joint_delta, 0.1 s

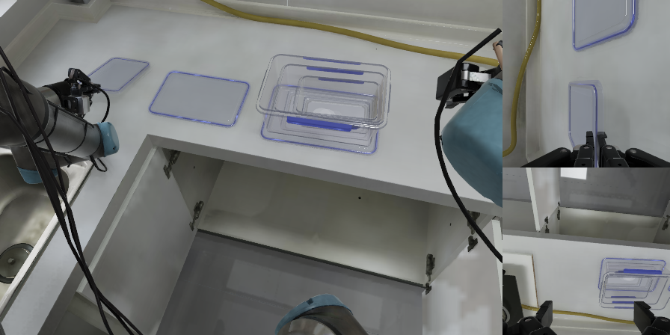R joints 44 -128 111 -95 -69 -41, 374 -280 418, 50 -1 -87, 2 100 0, 88. L joints 113 -46 105 -202 -115 -72, 679 535 66, 83 -10 -55, -55 6 -83, 7. Camera -14 -72 813, 54 15 -83, 17 -98 -7

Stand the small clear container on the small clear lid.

R500500500500500500501 L502514504486499502493
